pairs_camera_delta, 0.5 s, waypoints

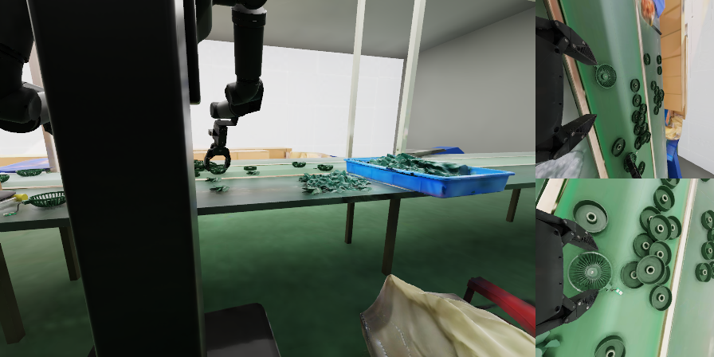R -277 -45 1179, -21 82 53, 86 -10 50, 92. L -690 -86 928, 4 44 89, 100 -2 -3, 108. Camera 212, 0 -98 -20

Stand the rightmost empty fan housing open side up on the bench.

R: position x=+1 y=-6 z=-3 rotation rx=-0.1 ry=+0.1 rz=+0.0 grip=-6
